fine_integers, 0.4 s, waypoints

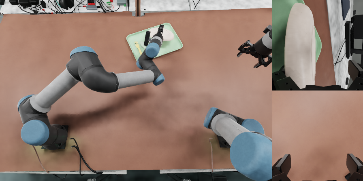R 334 -529 317, 4 1 -100, -66 -75 -3, 85. L 692 -142 115, 85 -28 -45, 43 -15 89, 80. Camera -102 21 1029, 37 1 -93, -1 -100 -2
33401,-52868,31685,-29182,11028,-529,8492,69223,-14226,11455,17318,12468,7658,8023

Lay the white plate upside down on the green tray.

33398,-52866,31680,-29182,11028,-527,8494,68390,-13896,7734,19465,13993,6085,8490
